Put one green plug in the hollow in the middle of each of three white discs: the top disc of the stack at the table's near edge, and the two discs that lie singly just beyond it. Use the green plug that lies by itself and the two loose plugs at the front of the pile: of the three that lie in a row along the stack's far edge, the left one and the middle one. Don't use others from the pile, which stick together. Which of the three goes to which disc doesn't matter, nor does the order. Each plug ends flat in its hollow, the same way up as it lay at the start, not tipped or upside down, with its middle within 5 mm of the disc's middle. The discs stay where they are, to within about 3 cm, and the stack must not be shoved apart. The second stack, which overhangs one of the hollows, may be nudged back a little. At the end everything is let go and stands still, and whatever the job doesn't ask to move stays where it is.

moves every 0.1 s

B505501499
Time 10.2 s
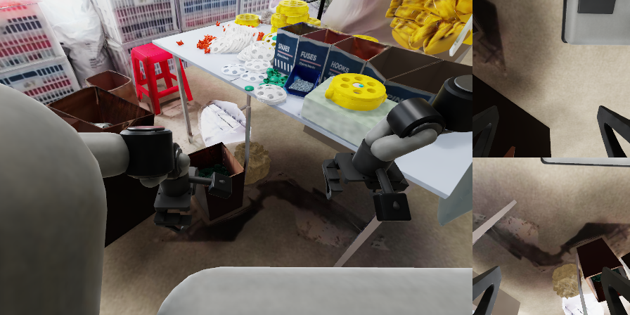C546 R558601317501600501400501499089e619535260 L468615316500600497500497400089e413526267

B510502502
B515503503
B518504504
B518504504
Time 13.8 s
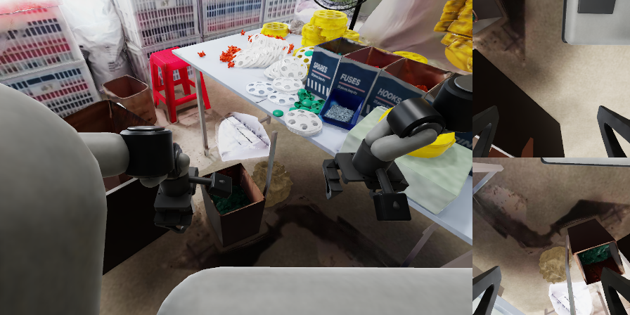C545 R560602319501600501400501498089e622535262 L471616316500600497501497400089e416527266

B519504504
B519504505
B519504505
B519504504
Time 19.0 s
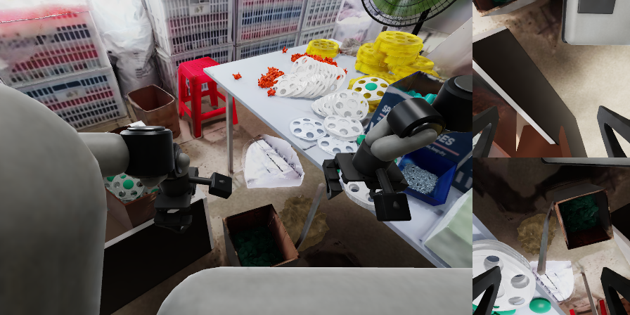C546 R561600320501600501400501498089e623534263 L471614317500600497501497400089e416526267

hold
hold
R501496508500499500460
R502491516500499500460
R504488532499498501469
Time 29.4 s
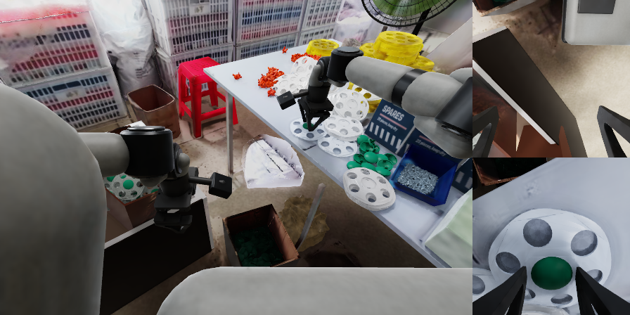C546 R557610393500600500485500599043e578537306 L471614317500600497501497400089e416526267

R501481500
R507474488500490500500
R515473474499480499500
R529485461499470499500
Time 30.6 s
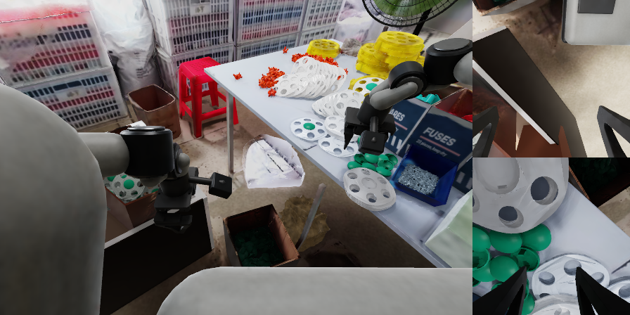C546 R577602356500600501405500531043e608524283 L471614317500600497501497400089e416526267

R503515492499495500500
R502510497
R501507498
R500503500
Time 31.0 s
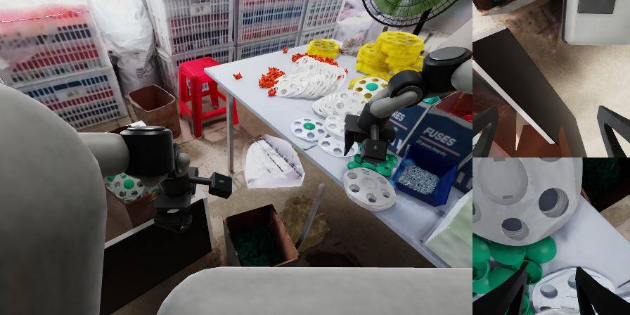C546 R577605355500600500404500529043e608526283 L471614317500600497501497400089e416526267

R500502500
hold
R500502499
R500502499
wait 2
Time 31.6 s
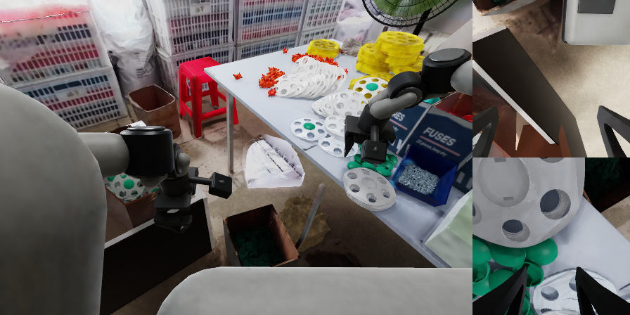C546 R578606355501600500404501529043e609526283 L471614317500600497501497400089e416526267

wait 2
R501506498
R501513497
R500515497
R499514498
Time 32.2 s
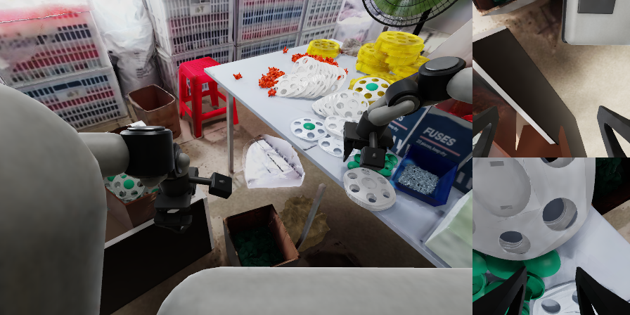C546 R578609354501600500404501528043e609528283 L471614317500600497501497400089e416526267

R499509500
R499506501
R495503503
R490501504
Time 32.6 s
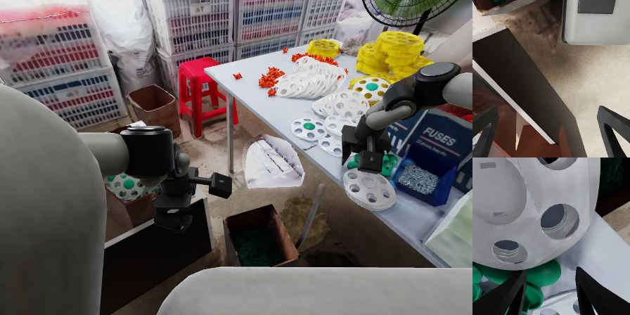C546 R577612354501600500404501528043e609529284 L471614317500600497501497400089e416526267

R487500505
R485500505
R484500504
R485500503
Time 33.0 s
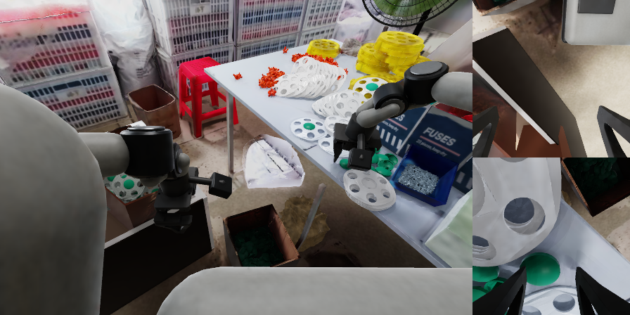C546 R572612356500600501404500528043e607530285 L471614317500600497501497400089e416526267

R491495501
R496490500
R499493499
R500495501
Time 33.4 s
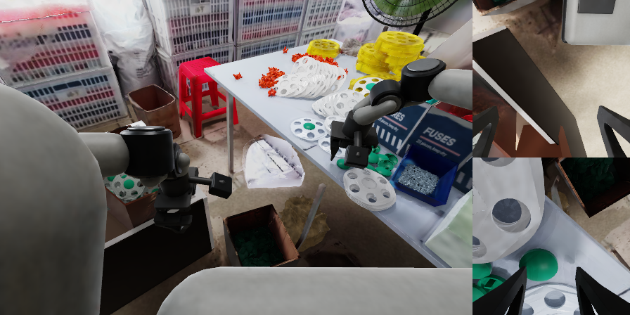C546 R571611356500600500404500528043e607529286 L471614317500600497501497400089e416526267

hold
hold
hold
hold
hold
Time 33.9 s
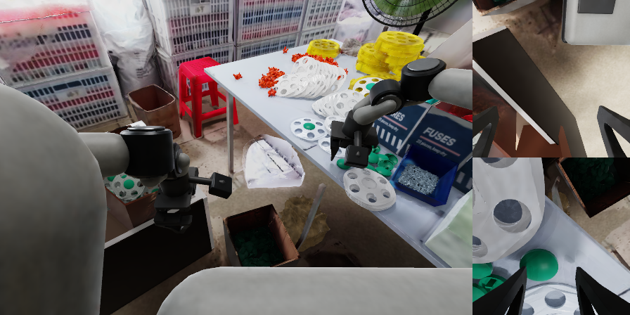C546 R571610356500600500404500528043e607529286 L471614317500600497501497400089e416526267

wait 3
R505502499
R509505498
R507507498
R506509499
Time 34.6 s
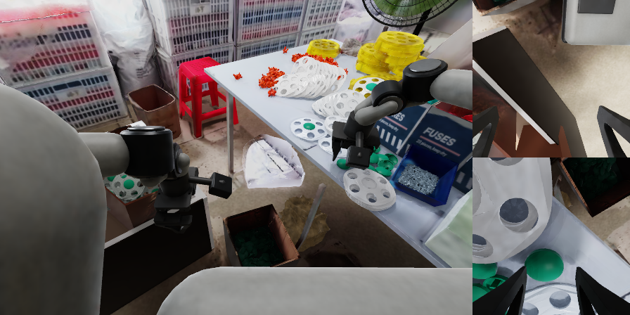C546 R572611356501600500404501529043e607529286 L471614317500600497501497400089e416526267

R502508499
R501506500
R500503501
R500502500
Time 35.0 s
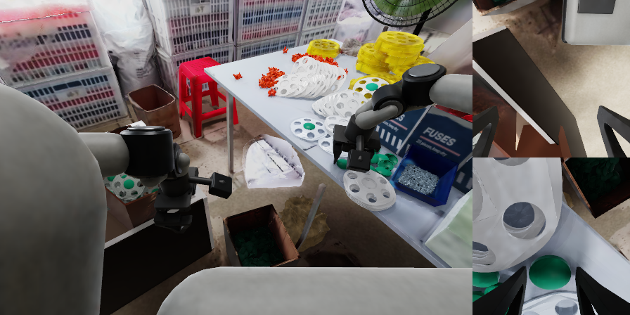C546 R573613355501600499404501529043e607530285 L471614317500600497501497400089e416526267

hold
hold
R499500501501500501483
R500501500500500501483
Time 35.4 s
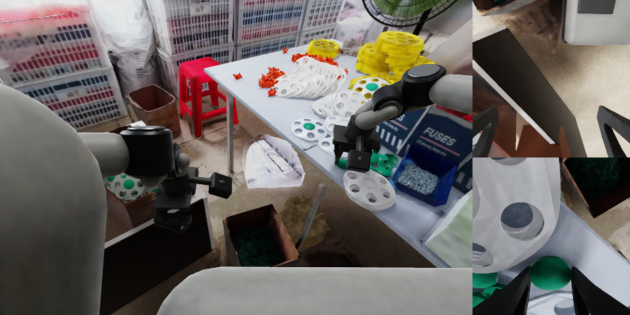C546 R573613356501600500404501529036e607530285 L471614317500600497501497400089e416526267

R500500500500500500492
R500500500500499500495
R500500500500500500495
R500500500500500500495
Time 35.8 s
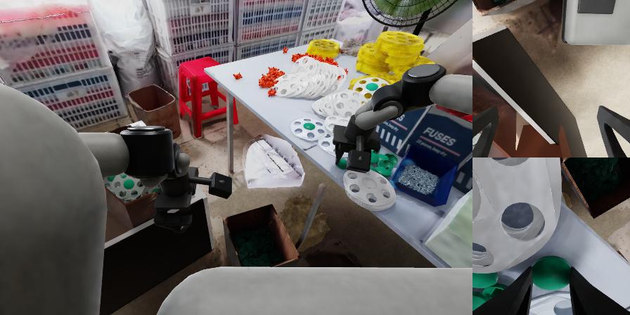C546 R573613355501600500404501528032e607530285 L471614317500600497501497400089e416526267

R500491500500500500505
R500482500
R501469508500502500500
R503459517500504499500
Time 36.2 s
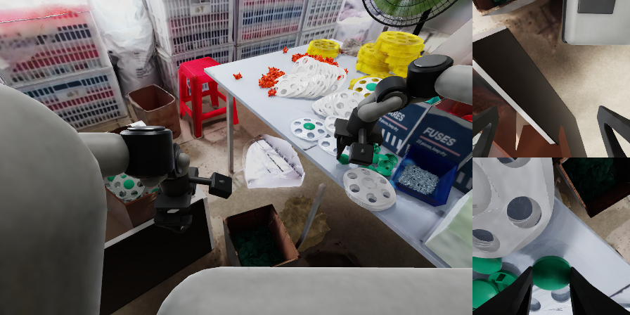C546 R572609356500600499404500529032e607528285 L471614317500600497501497400089e416526267

R505471533501508499500
R501487544501510500500
R497503537499509501500
R495512526498506500500
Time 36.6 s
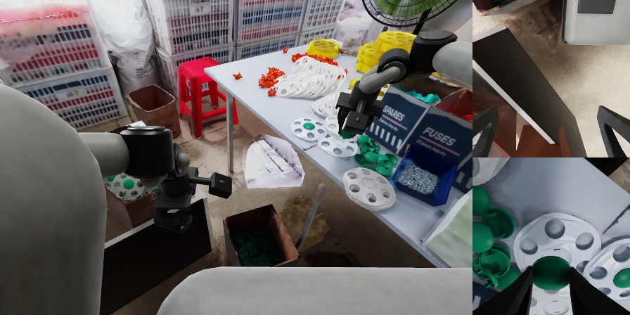C546 R575601372500600501410499544032e599529293 L471614317500600497501497400089e416526267

R496513514
R497511506
R499508501
R500505501
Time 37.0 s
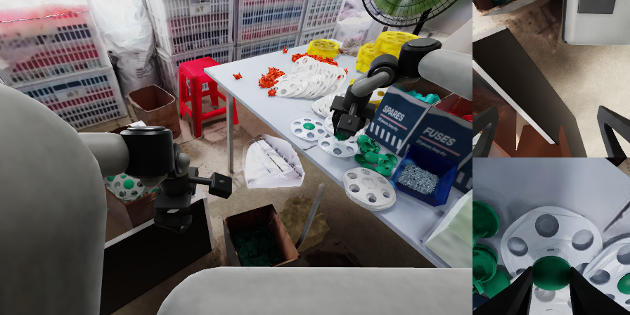C546 R575605375501600500411501545032e596533297 L471614317500600497501497400089e416526267

hold
R498499501
R498498501
R498498501
R498498501
hold
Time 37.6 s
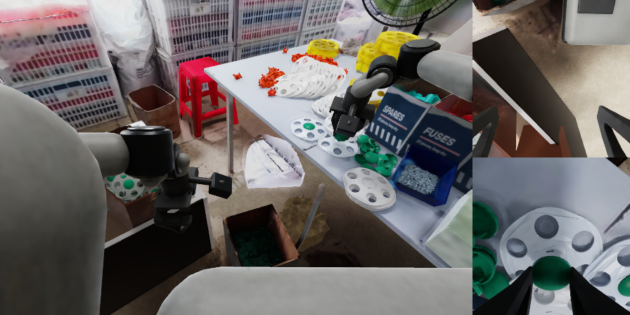C546 R575606375501600500410501544032e595533297 L471614317500600497501497400089e416526267

hold
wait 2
R500506500
R501511501
R502512502
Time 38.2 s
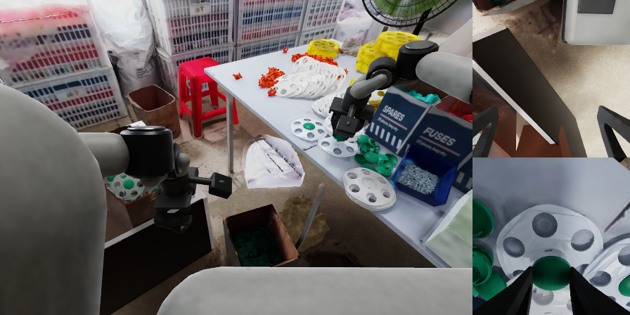C546 R575607376501600500410501544032e595534298 L471614317500600497501497400089e416526267

R502512503
R501509503
R499507501
R499505499
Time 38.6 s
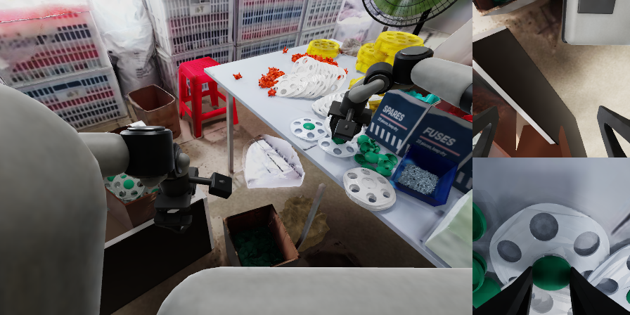C546 R575610377501600500410501544032e593536299 L471614317500600497501497400089e416526267

R500502499
hold
R501502499
R502502499
R502502499
R502501499
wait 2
R501501500500501500514
R500500500500501500512
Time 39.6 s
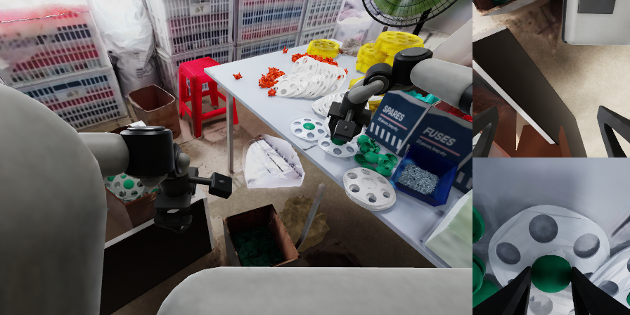C546 R575611376500600500410500545039e593537299 L471614317500600497501497400089e416526267

R499500500500500500508
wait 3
R501500501
R501501503
R503500505
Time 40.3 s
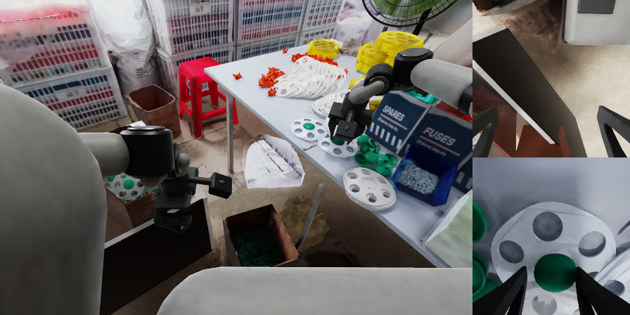C546 R577611377501600500411501545043e593537299 L471614317500600497501497400089e416526267

R501499507
R500500507
R500501506
R499502503
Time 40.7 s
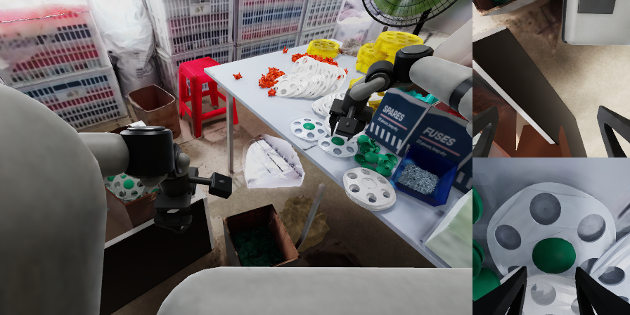C546 R577610380501600500411500545043e589537302 L471614317500600497501497400089e416526267

R498502500
hold
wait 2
R500493499
R499485499
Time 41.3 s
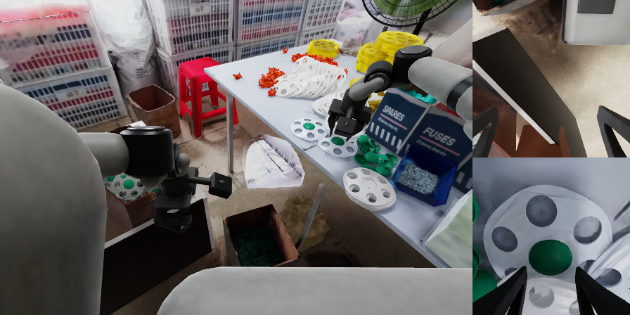C546 R576610379500600499410500544043e590537301 L471614317500600497501497400089e416526267

R504475490500497500500
R511464484501495499500
R522474470501492498500
R527489459501489498500
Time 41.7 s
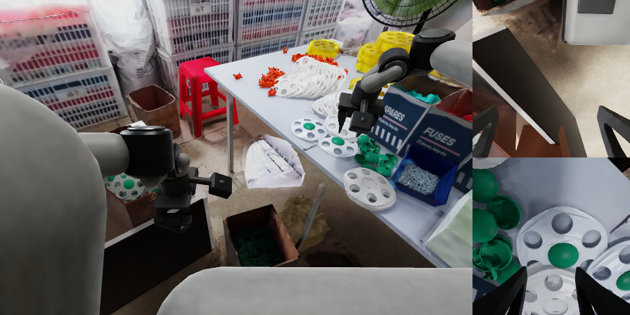C546 R579601370501600500406501534043e598530294 L471614317500600497501497400089e416526267

R525498456500489500500
R524500458500490500500
R518505470500492500500
R514512478500494500500
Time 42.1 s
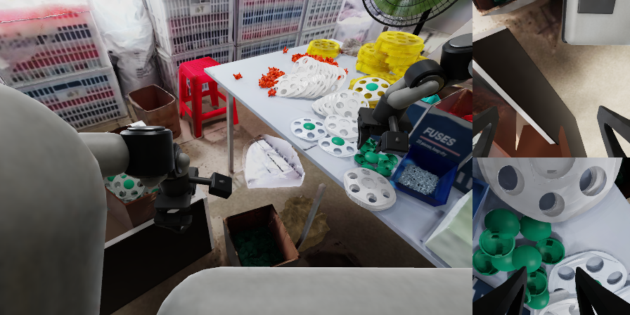C546 R585601357500600501402500521043e608525284 L471614317500600497501497400089e416526267

R508515488
R501511494
R501505499
R501502500
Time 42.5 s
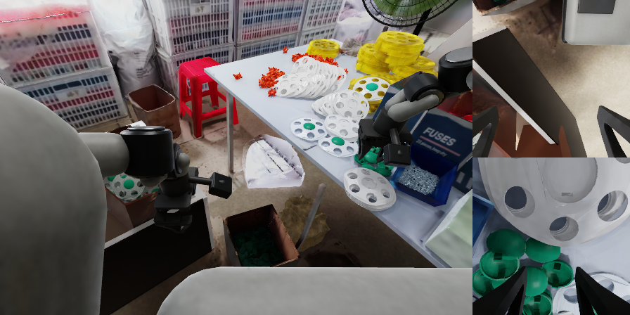C546 R586607353500600499402500518043e610527282 L471614317500600497501497400089e416526267

R501500501
R501499502
R502498502
R502498502
R502498502
R501499501
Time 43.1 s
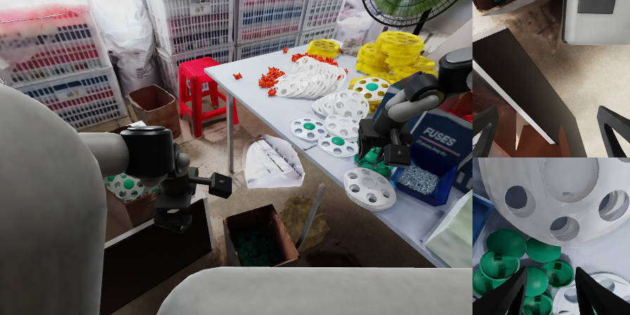C546 R587607354500600500402500518043e610528282 L471614317500600497501497400089e416526267

hold
hold
hold
R501505501
R503510501
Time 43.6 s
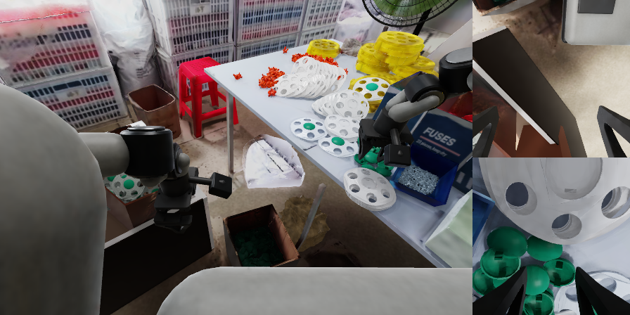C546 R587607354500600501402500518043e610528282 L471614317500600497501497400089e416526267

R501513500
R500513499
R499508500
R497506501
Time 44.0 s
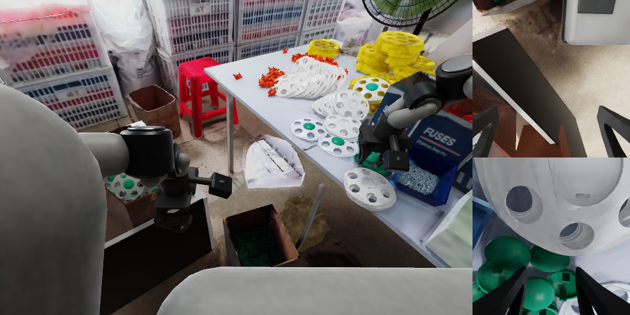C546 R588611354500600500402500519043e610530282 L471614317500600497501497400089e416526267

R493505499
R488505497
R484503496
R484502496
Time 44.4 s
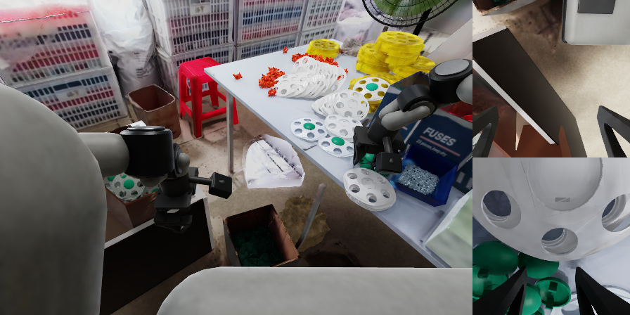C546 R585612354500600501402500519043e610530283 L471614317500600497501497400089e416526267

R483501498
R481501499
R480502501
R480502501
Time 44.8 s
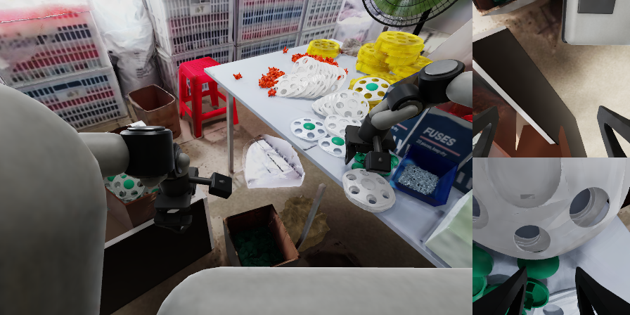C546 R579612355500600501402500520043e609531284 L471614317500600497501497400089e416526267

R480502500
R481502500
R481501500
R482501500
